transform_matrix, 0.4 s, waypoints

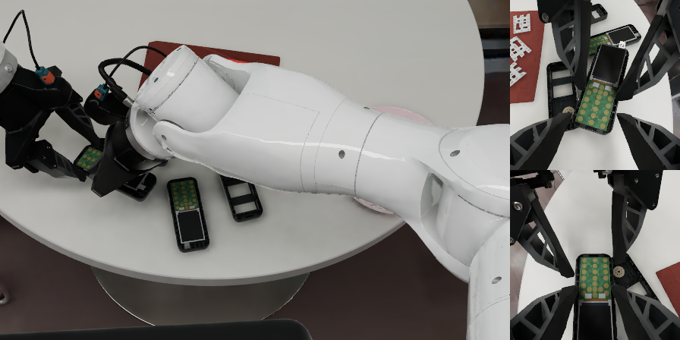R 499 74 62, 27 45 -85, 85 -52 0, 33. L 517 106 52, -13 -55 -82, -97 24 0, 47. Camera -1 -16 853, 52 -11 -85, -7 -99 8
right matrix: 0.447 0.852 0.272 0.499 0.725 -0.523 0.448 0.074 0.525 -0.003 -0.851 0.062; gripper: 0.033
left matrix: -0.195 -0.972 -0.134 0.517 -0.798 0.237 -0.554 0.106 0.570 -0.001 -0.822 0.052; gripper: 0.047

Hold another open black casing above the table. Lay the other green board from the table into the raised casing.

right matrix: 0.447 0.852 0.273 0.499 0.725 -0.523 0.448 0.075 0.524 -0.002 -0.852 0.062; gripper: 0.045
left matrix: -0.196 -0.971 -0.136 0.516 -0.796 0.238 -0.557 0.105 0.573 -0.001 -0.819 0.052; gripper: 0.033
